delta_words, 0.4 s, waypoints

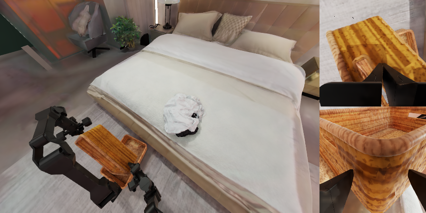R -217 773 22, -80 20 56, 2 -93 36, 70. L -546 631 213, 3 100 -6, 74 2 67, 0. Camera 1154, -1 82 57, 100 1 0

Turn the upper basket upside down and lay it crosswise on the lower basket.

R left 10 up 21 away 8 tipaway 15 ccw 2 tipright 6 close 4 L left 5 up 6 near 6 tipaway 1 ccw 3
